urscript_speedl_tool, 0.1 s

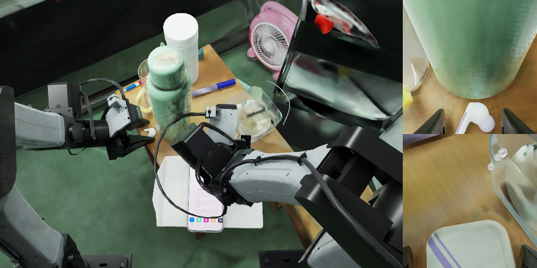R 25 696 301, 2 71 70, 100 1 -4, 81. L -138 702 324, 81 52 28, 33 0 -95, 43. Camera 718, -2 91 41, 100 2 0

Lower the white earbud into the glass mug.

speedl(in_tool([0.000, 0.000, 0.000, 0.00, 0.00, 0.00]), a=5) # right
rq_move(45) # right
speedl(in_tool([-0.011, 0.003, 0.023, -0.02, -0.01, -0.03]), a=5) # left
rq_move(142) # left
